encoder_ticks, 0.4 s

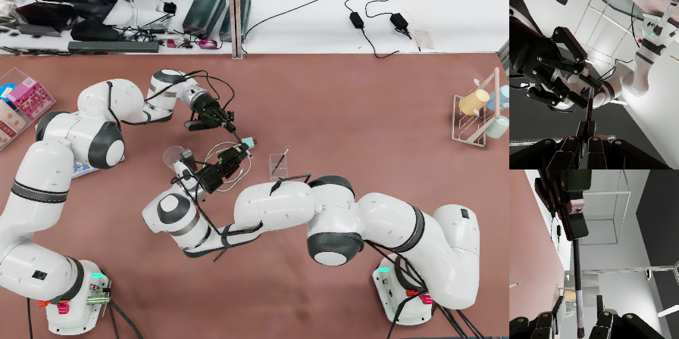R joints 72 62 14 -58 -78 49 38, 346 -15 272, 65 -76 3, -3 2 100, 40. L joints -25 63 -2 -68 -82 60 -83, 429 27 270, -76 -60 24, 43 -75 -50, 7. Camera -167 -20 1220, 43 -2 -90, -3 -100 1
2871,2752,2205,1383,1158,2609,2484,40,1768,2760,2022,1276,1115,2736,1105,7

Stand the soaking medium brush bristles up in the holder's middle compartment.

2860,2733,2218,1359,1182,2609,2500,40,1768,2760,2022,1276,1115,2735,1105,0
